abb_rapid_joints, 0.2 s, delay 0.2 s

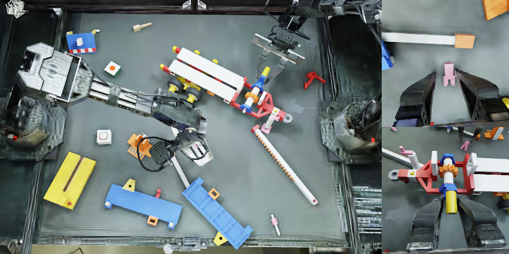R joints -58 15 32 49 82 -147, 131 -196 82, -72 42 -55, 46 88 7, 17. L joints -7 30 -4 -1 64 139, -61 0 18, -1 4 -100, 83 56 1, 31. Camera -362 5 993, 35 0 -93, 1 -100 0
T_ROB_R: MoveAbsJ [-58.4,15.2,32.0,48.9,82.0,-147.3], vmax, fine, tool0;
T_ROB_R: g_MoveTo 17.0;
T_ROB_L: MoveAbsJ [-7.0,30.4,-4.2,-0.9,64.1,138.6], vmax, fine, tool0;
T_ROB_L: g_MoveTo 31.2;

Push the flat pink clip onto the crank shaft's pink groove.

T_ROB_R: g_MoveTo 0.0;
T_ROB_L: MoveAbsJ [-6.8,30.8,-3.6,-1.0,63.1,138.7], vmax, fine, tool0;
T_ROB_L: g_MoveTo 32.0;
